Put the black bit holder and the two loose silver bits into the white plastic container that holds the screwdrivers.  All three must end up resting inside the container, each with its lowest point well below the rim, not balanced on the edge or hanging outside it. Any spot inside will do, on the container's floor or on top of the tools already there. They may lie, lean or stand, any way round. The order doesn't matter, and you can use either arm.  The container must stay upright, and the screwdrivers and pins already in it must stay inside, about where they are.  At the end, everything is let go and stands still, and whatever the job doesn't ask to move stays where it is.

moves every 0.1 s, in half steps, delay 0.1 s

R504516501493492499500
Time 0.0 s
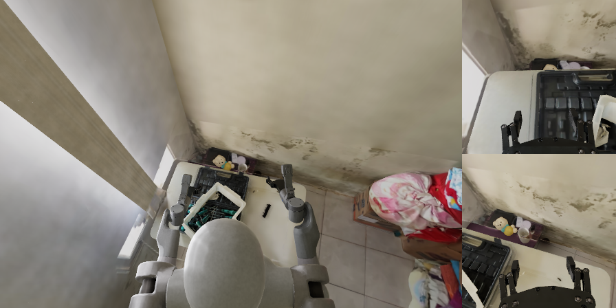C561 R554758361489559580599499514071e577748235 L446788365512556582599503484071e429751232

R508532503483486497500
R523556509473476493493
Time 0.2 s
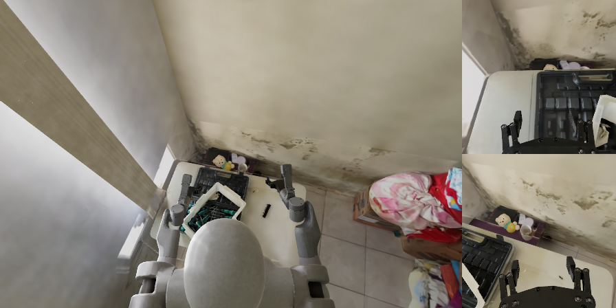C561 R554763361482566573597501523070e583746239 L446788365512556582599503484071e429751232

R525570511467466490493e609442569
R534578511463464483481
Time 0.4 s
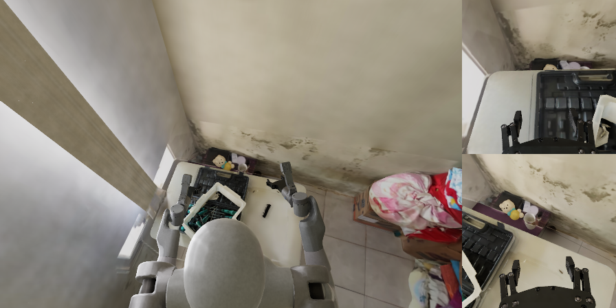C561 R555769361476572565594502533065e591741244 L446788365512556582599503484071e429751232

R535578513465464479484
R531578514466464477476
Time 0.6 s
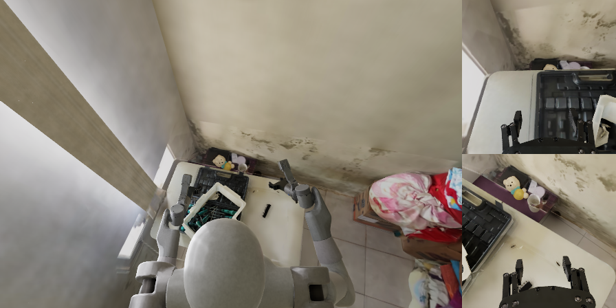C561 R558780361473584547587501548049e602731256 L446788365512556582599503484071e429751232

R534578514468464476484
R532576516469464474477e522420610
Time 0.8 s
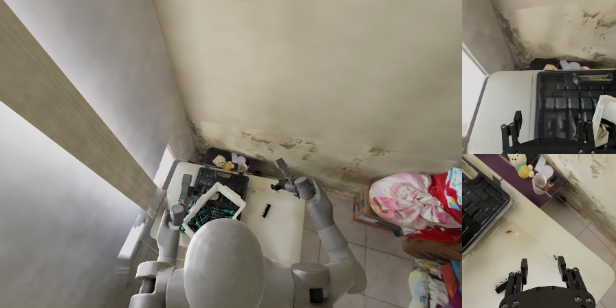C561 R560787362474590536582501557038e605725263 L446788365512556582599503484071e429751232

R534574517469464472484e496432612
R532574516472464469486
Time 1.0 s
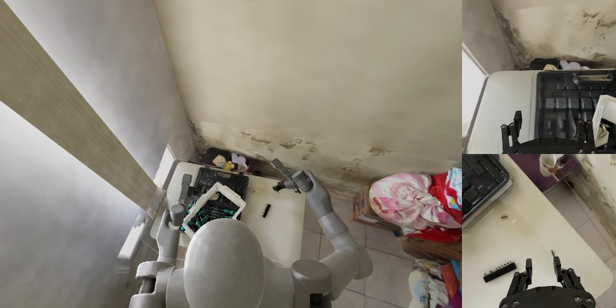C561 R563796362479595521573501568025e605719274 L446788365512556582599503484071e429751232

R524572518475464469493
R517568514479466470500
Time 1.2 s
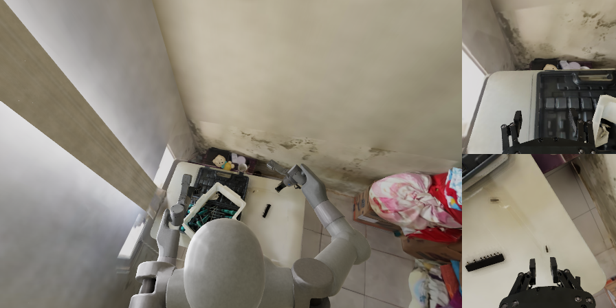C561 R566805363490599507561501579019e599715287 L446788365512556582599503484071e429751232

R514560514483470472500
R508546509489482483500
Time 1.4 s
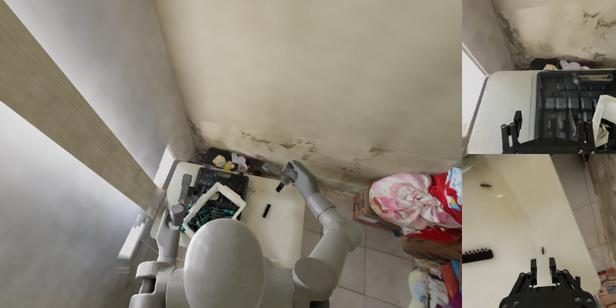C561 R568810364497600502555500584019e594715291 L446788365512556582599503484071e429751232

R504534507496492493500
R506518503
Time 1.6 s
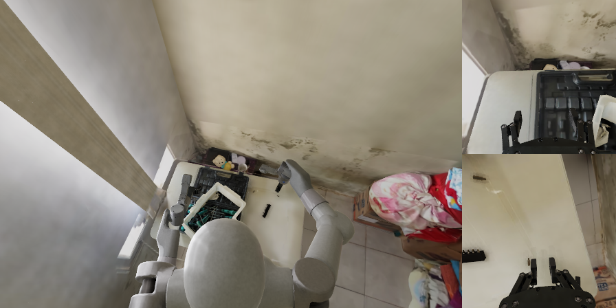C561 R568814365499600500552500585019e590715294 L446788365512556582599503484071e429751232

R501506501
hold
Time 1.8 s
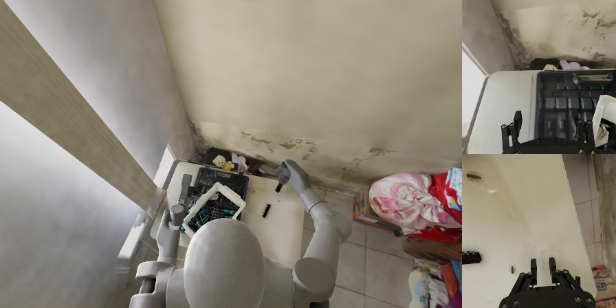C561 R568814365500600500552500586019e589715295 L446788365512556582599503484071e429751232

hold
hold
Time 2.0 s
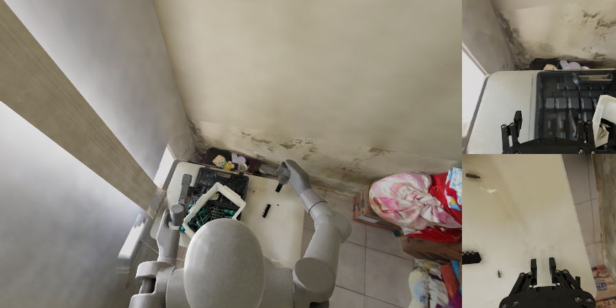C561 R568814365500600500552500586019e589715295 L446788365512556582599503484071e429751232

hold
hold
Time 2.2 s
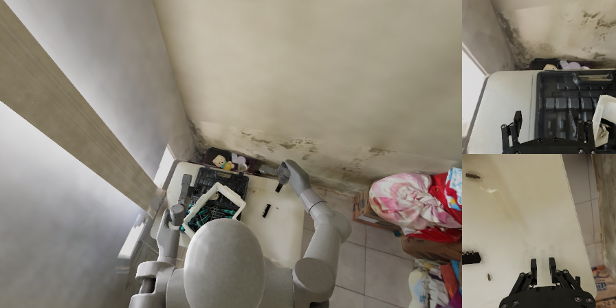C561 R568815365500600500552500586019e589715295 L446788365512556582599503484071e429751232

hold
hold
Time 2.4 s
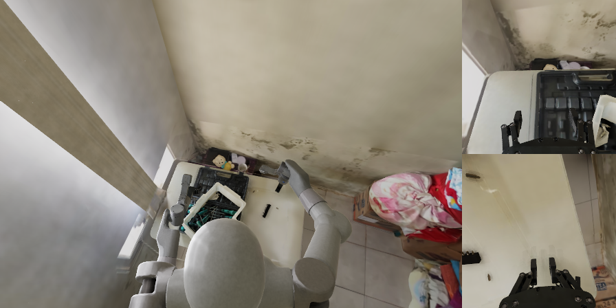C561 R568815365500600500552500586019e590715294 L446788365512556582599503484071e429751232

R497498480
R494496460500504500500
R492492429499508501500
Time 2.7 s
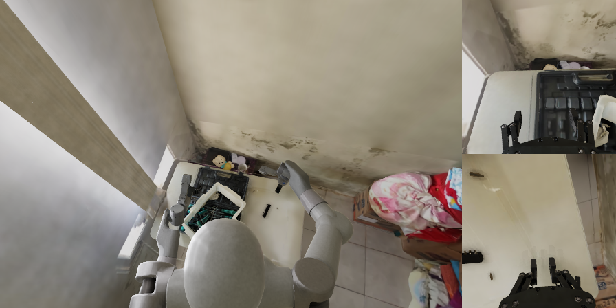C561 R567814360500600500553500585019e594716291 L446788365512556582599503484071e429751232

R486490409499508501500
R486496409500506500500
